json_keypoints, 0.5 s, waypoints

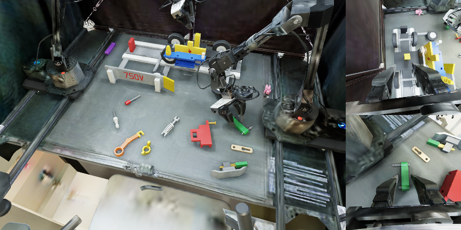R -50 -278 20, -44 -55 -71, -77 63 -1, 38. L 296 -17 189, 3 -59 -81, -100 -1 -2, 46. Camera -563 -161 708, 57 15 -81, 25 -97 -1
{"right": {"points": [3.2, -211.4, 105.1, -27.8, -296.0, 20.7, -72.5, -259.3, 20.2]}, "left": {"points": [292.6, 52.9, 286.5, 262.8, -17.9, 188.6, 328.3, -17.1, 190.0]}}

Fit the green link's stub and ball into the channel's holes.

{"right": {"points": [1.2, -213.1, 98.0, -29.8, -296.6, 12.6, -74.4, -259.7, 12.3]}, "left": {"points": [283.7, 47.5, 279.8, 249.6, -20.8, 181.8, 314.1, -21.6, 181.2]}}
